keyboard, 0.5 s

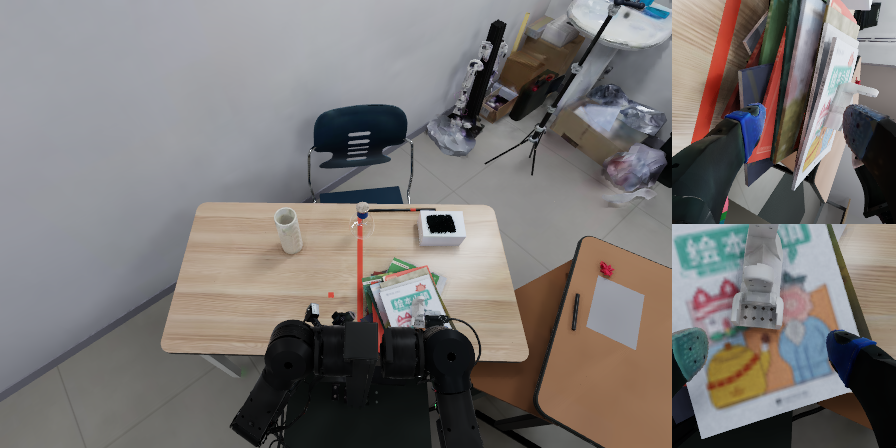R 238 1064 305, 4 71 70, 100 -5 0, 76. L 15 1089 341, 66 47 58, 44 -87 21, 51. Camera 1218, -2 85 53, 100 2 0

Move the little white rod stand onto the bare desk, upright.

R> a2 f2 k1 e2 j3 x1 L> f1 s1 x1
